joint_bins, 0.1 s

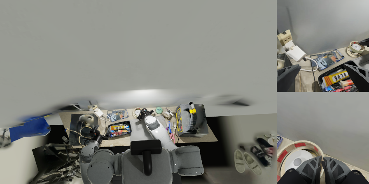R joints -93 -85 62 -74 8 21 -6, 423 -21 58, 68 27 -68, 37 -93 0, 6. L joints 144 -79 -116 -122 -10 13 -33, 258 286 225, 78 -25 -57, -29 -96 3, 79. Camera 12 28 1473, 39 -2 -92, -6 -100 -1

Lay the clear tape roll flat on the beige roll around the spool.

128 128 128 129 128 127 128 0 128 128 128 128 128 128 128 255
